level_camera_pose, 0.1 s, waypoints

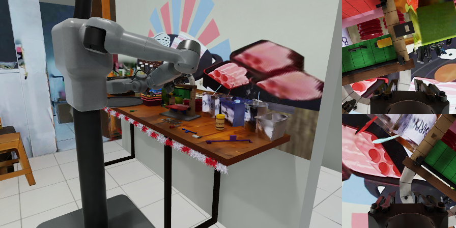R 110 131 1436, 64 -1 77, -61 61 51, 36. L -1 160 1531, 65 0 76, -73 -26 63, 36. Camera 399, 0 25 97, 100 -1 0
R528533609564499577439561551036 L500540633565500576427474563036

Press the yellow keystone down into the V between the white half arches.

R527534608564500577438560551037 L499540631565500576427474563037
